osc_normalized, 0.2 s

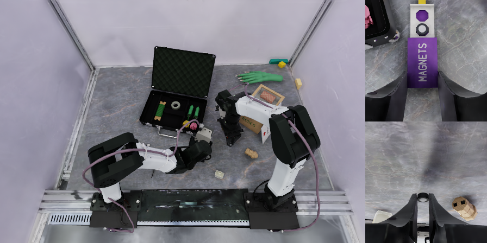R 255 -171 34, -3 -1 -100, 24 -97 0, 14. L 230 -42 19, 71 -39 -59, -49 -87 -1, 38. Camera -112 15 859, 49 3 -87, 1 -100 -3

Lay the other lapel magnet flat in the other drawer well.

[0.086, 0.091, 0.020, -0.004, -0.011, -0.222, 1.00, 0.000, 0.000, 0.000, 0.000, 0.000, 0.000, 1.00]
